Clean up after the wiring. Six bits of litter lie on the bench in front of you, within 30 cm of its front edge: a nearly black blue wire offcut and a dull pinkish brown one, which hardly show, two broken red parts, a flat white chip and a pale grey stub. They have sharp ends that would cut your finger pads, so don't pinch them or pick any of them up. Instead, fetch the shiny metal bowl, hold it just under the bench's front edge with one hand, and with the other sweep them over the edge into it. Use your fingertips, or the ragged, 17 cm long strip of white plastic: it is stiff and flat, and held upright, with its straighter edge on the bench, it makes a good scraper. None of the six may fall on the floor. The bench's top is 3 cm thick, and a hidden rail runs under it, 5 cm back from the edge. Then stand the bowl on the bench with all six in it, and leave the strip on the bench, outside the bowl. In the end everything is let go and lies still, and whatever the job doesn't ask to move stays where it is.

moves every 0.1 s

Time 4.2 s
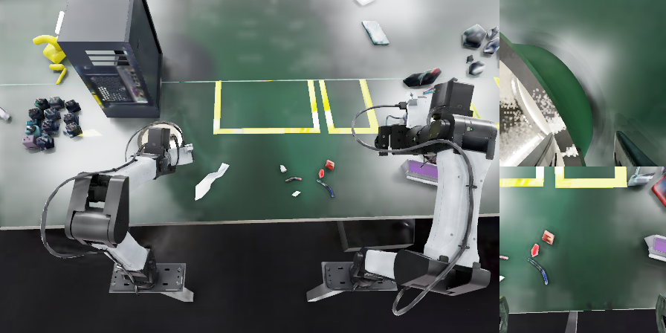C562 R594660353500587549600499502098 L429728381485581556520558421038

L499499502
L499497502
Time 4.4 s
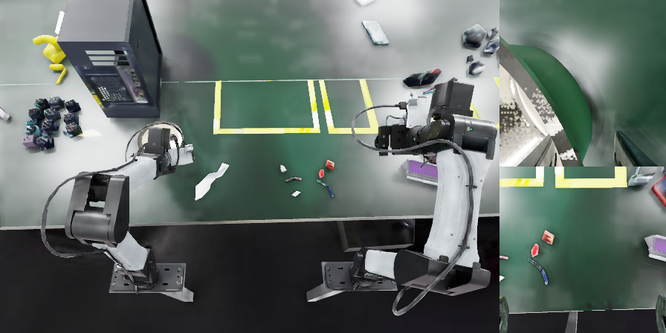C562 R594660353500587549600499502098 L429728381485581556520558421038

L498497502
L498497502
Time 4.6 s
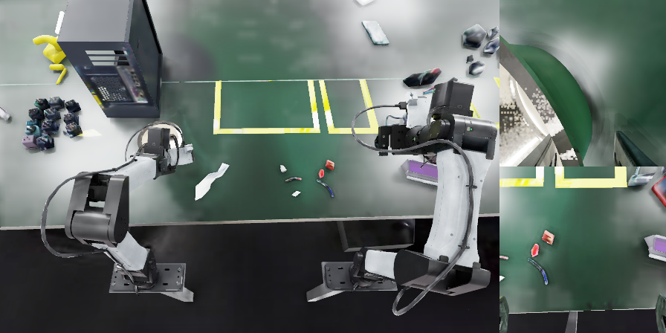C562 R594660353500587549600499502098 L429728381485582556520558421038

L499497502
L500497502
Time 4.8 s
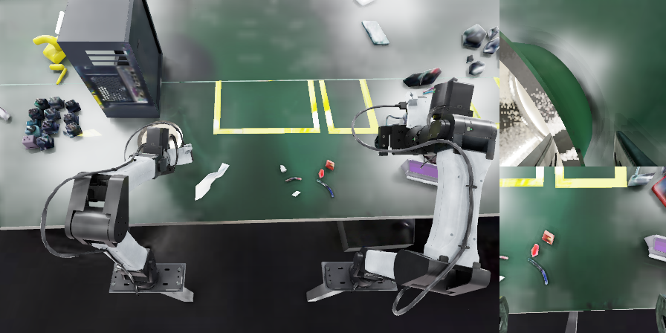C562 R594660353500587549600499502098 L429728381486582556521558421038

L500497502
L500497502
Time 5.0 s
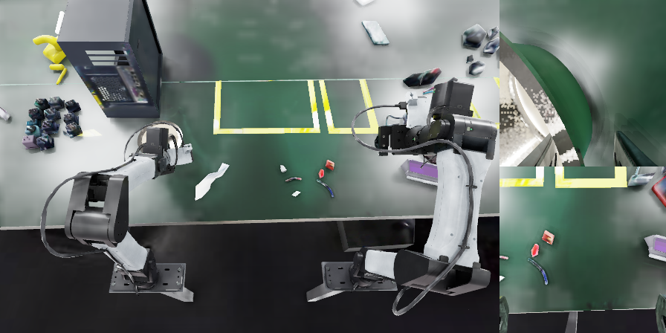C562 R594660353500587549600499502098 L429728381487582556521557421038

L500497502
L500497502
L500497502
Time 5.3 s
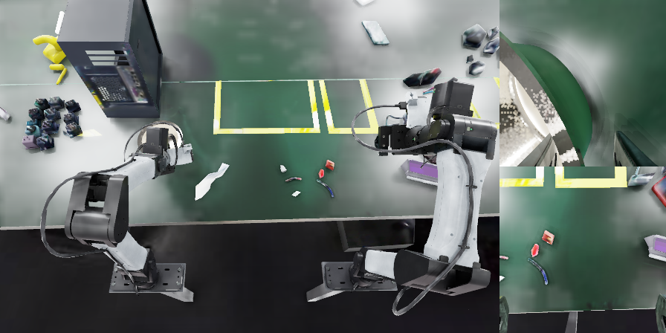C562 R594660353500587549600499502098 L429728381487582556521557421038

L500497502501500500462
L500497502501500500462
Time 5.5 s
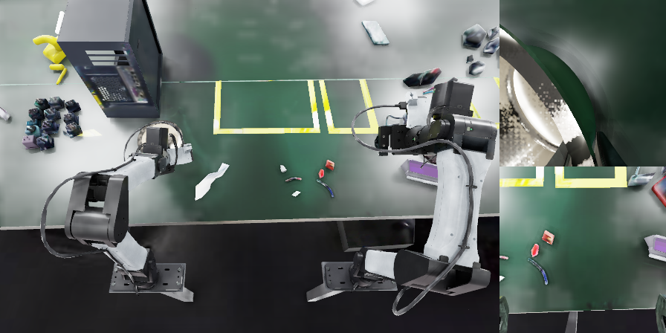C562 R594660353500587549600499502098 L429728381487582556521558421014

L500498501500500500485
L500499500500500501488
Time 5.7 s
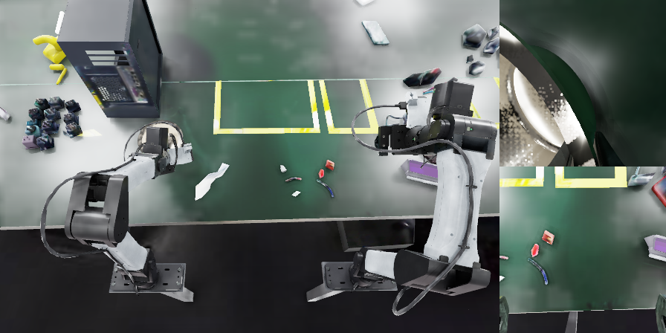C562 R594660353500587549600499502098 L429728381487582556521558421013

L500498501500500501488
L499498501500500501488
L501484499
L502470497
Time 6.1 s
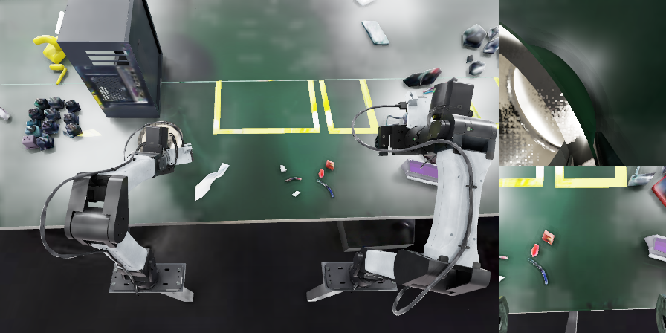C562 R594660353500587549600499502098 L429727379487584553521555419013

L514461485
L527455478506500499490
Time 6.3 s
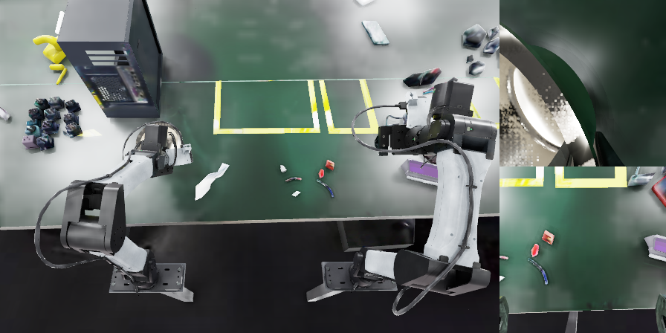C562 R594660353500587549600499502098 L431722376487584552519554418013

L530462476507499499490
L525475476506497499490
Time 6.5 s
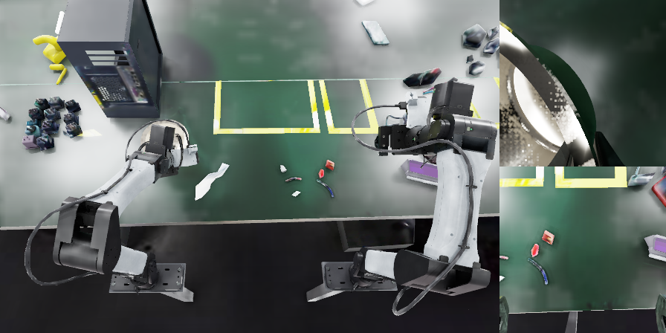C562 R594660353500587549600499502098 L437714372489582556518557420013

L511491483503495500490
L502501489501495500490
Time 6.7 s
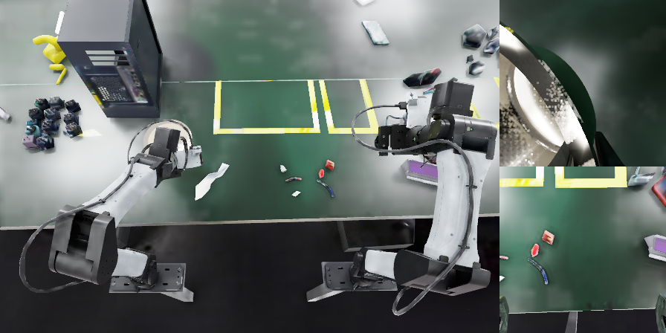C562 R594660353500587549600499502098 L440712370489581557519558421013

L496504494500496501490
L497504494500497501490
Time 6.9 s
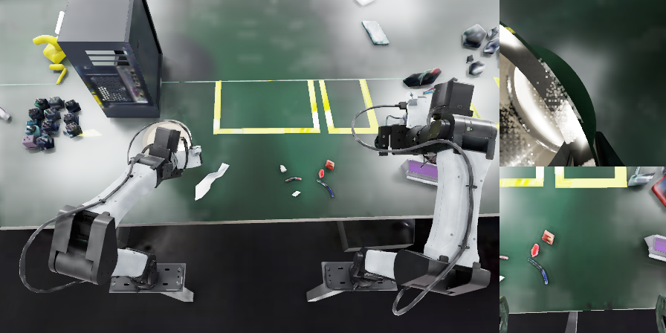C562 R594660353500587549600499502098 L439712370488581557519558421013

L497504495
L498504495
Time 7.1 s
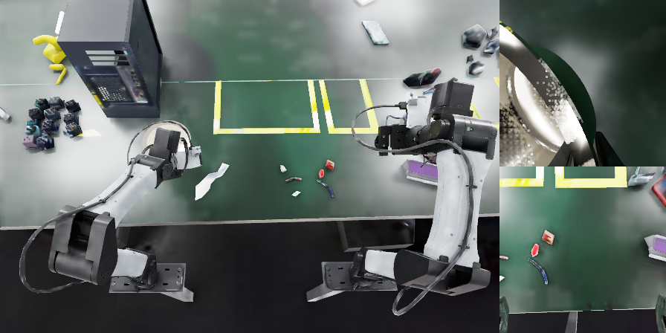C562 R594660353500587549600499502098 L439713370488582556520558421013

L499502496
hold
